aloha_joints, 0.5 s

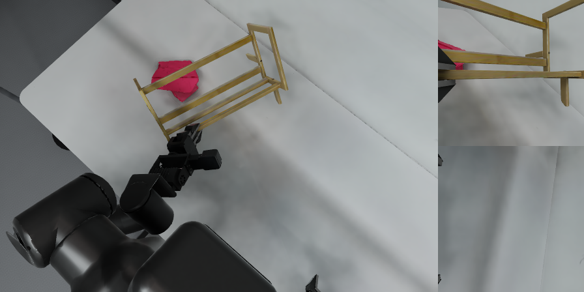R joints 55 -8 -24 -134 -9 24 30, 246 -330 144, 77 22 -60, 27 -96 -1, 107. L joints 33 21 -30 -147 -59 73 -10, 311 261 202, 78 29 -55, -25 -66 -71, 12. Camera 174 48 1052, 17 15 -98, 66 -75 0
[0.584, 0.363, -0.518, -2.567, -1.022, 1.271, -0.166, 0.11, 0.964, -0.146, -0.424, -2.338, -0.152, 0.422, 0.521, 1.00]

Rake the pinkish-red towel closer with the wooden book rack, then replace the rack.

[0.480, 0.391, -0.662, -2.505, -1.096, 1.199, -0.255, 0.00, 0.964, -0.146, -0.424, -2.338, -0.152, 0.422, 0.521, 1.00]
